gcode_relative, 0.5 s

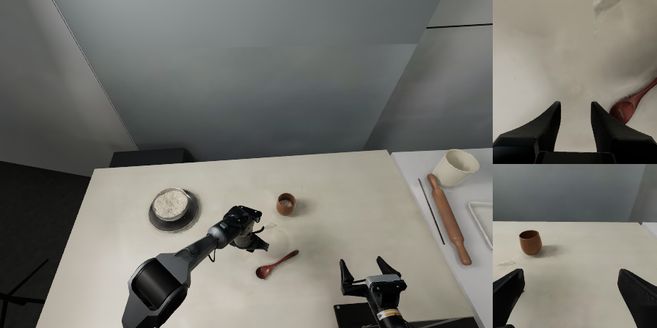R 175 -290 171, 96 2 -27, 1 -100 -2, 100. L 289 33 69, 8 -4 -100, -41 -91 1, 32. Camera -45 33 914, 63 -2 -78, -6 -100 -2

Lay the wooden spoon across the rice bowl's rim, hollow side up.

T2 G91 G1 X-31.1 Y-74.1 Z-11.9 A1.3 B-2.4 C-28.4 S32.5
